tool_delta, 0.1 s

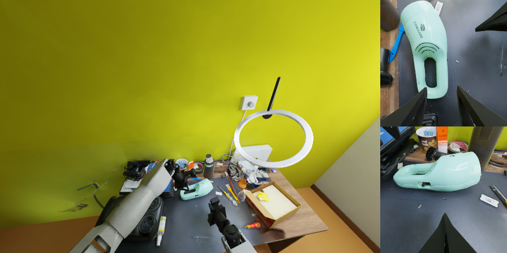R 114 799 344, -32 49 81, 93 1 36, 0. L -24 737 427, 46 88 -5, 9 -10 -99, 44. Base. Camera 870, 0 56 83, 100 0 0

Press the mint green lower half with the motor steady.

R499500500500500500500 L500498497500500500501 B500500500
